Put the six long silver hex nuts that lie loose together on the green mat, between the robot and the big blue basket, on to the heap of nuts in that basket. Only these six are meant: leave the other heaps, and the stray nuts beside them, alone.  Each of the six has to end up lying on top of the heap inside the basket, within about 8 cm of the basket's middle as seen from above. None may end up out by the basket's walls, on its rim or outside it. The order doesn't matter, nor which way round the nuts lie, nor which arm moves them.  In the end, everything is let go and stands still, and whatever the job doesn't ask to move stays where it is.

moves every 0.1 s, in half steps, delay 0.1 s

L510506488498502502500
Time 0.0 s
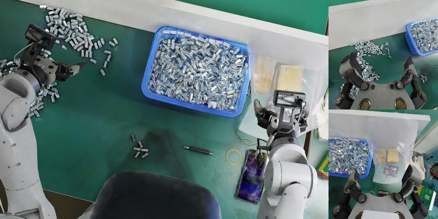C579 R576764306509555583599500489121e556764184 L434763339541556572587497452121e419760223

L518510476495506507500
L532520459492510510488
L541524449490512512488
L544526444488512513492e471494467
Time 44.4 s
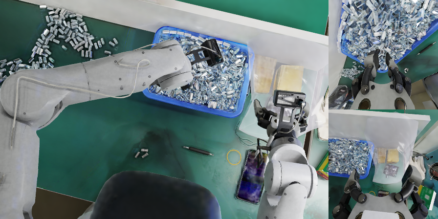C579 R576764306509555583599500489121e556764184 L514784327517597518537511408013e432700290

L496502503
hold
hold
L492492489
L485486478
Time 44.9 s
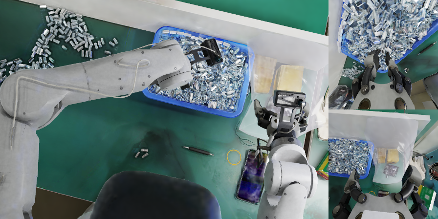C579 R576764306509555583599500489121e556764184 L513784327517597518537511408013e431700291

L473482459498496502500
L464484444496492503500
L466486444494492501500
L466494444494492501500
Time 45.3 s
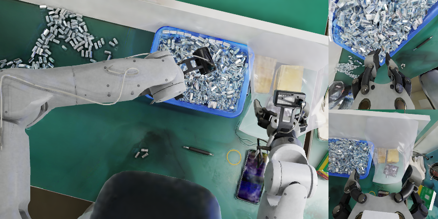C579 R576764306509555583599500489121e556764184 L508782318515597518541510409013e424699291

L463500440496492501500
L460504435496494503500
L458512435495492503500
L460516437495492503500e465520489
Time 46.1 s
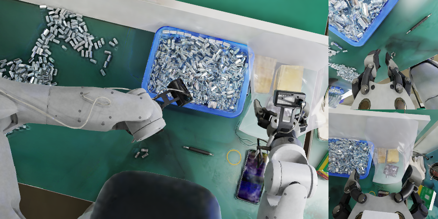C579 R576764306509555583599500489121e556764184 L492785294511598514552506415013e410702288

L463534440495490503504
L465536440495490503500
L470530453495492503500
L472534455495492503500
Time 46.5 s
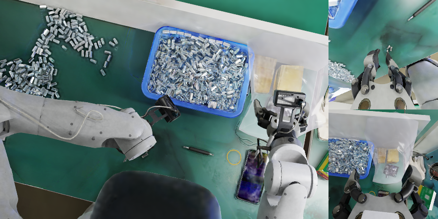C579 R576764306509555583599500489121e556764184 L485792283508599511558505419016e406706285

L473542457495488503500e481540479
L472546455493488504500e483546477
L478542462491486504500
L490524480494492501500
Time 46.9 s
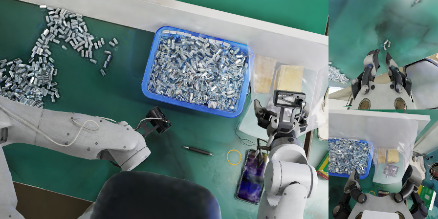C579 R576764306509555583599500489121e556764184 L480800275504600508564503424016e403713282

L493522487496492501500
L494524489496490503500
L491524487495490503500
L496520491496492501500e497524486
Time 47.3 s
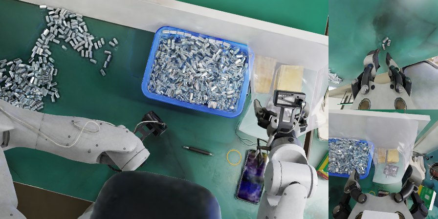C579 R576764306509555583599500489121e556764184 L478805272503600505569502428016e402717280

L499518494496492501500e497524486
L497516495496492503500
L497514496496494503500
L501512496496494501500
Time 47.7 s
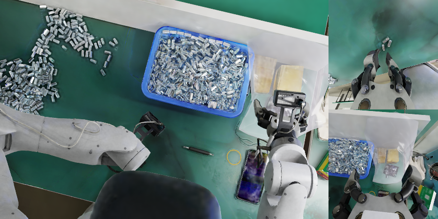C579 R576764306509555583599500489121e556764184 L477808271501600503573501431016e402720278

L502514498496492501500
L502512498496492501500
L502506500e500516490
Le498512492
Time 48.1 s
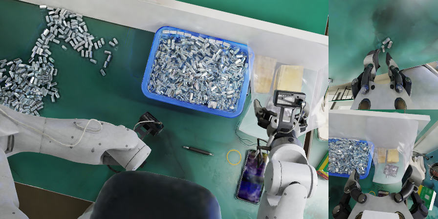C579 R576764306509555583599500489121e556764184 L477811271500600501576500435016e402722277

hold
hold
hold
L500508500500498500500
L500514500500496500500
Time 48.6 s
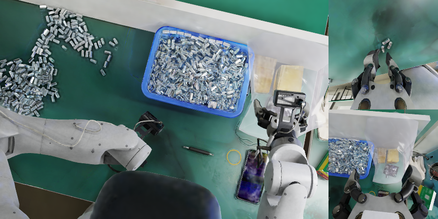C579 R576764306509555583599500489121e556764184 L477811271500600501577500436016e402724276

L502514500
L502512500
L502512500
L502512500e500518488
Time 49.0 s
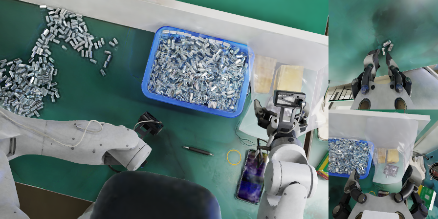C579 R576764306509555583599500489121e556764184 L477814271500600500578500437016e402725275

L502512500e499520486
L501512496
L502506498500498500485
L502502500500498500485
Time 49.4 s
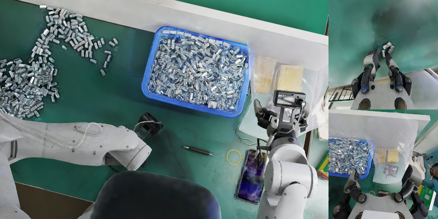C579 R576764306509555583599500489121e556764184 L477816271500600501578500437012e402728274

L502502498500500500493
L502500500500500500495
L502500500500500500495
L502500500500500500495
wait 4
L502486500
L504470501
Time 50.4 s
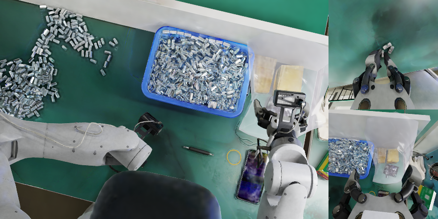C579 R576764306509555583599500489121e556764184 L477815271500600500578500438006e403727274

L516440517504510499495
L528418535506518499495
L544412556507520496495
L554416564509520494495
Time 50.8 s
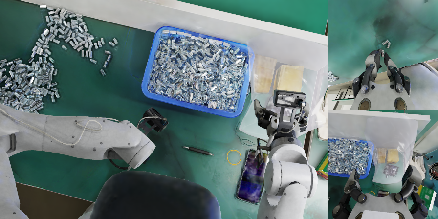C579 R576764306509555583599500489121e556764184 L481804275500600502573501431006e405721278

L562426575509520496495
L565436577507522496495
L560452571507518496495
L549464561508514498495
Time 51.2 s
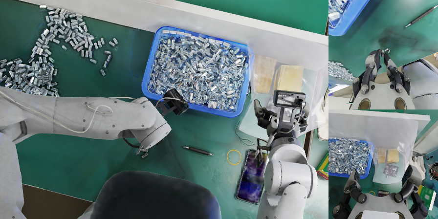C579 R576764306509555583599500489121e556764184 L492790289503600506561503421006e413713285

L546470554506512499495e544456524
L530480535504508497495e530456518
L529482541506508499495
L536484546504512501495
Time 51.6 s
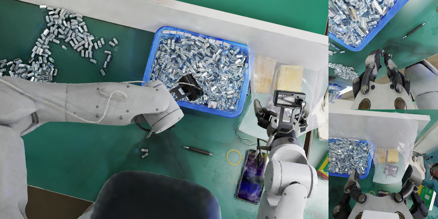C579 R576764306509555583599500489121e556764184 L500785297506599509556504417006e419707288

L549478557506514499495
L530486537504508497495
L530490537504508497495e532472508
L540492547504512499495e544470507
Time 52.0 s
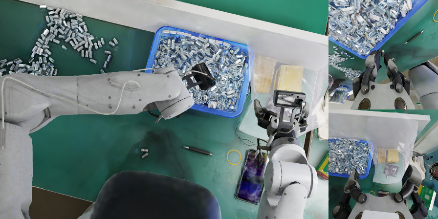C579 R576764306509555583599500489121e556764184 L507782306507599511548506412006e427704290

L541486553506512501495
L541492549506514499495
L545496552505518497495
L543500552507520496495
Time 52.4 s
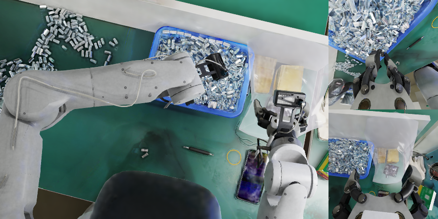C579 R576764306509555583599500489121e556764184 L516781316509599513538508408006e435701290

L538502545508518498495
L522502526506512499495
L519504523504512499495
L517506523504514499495
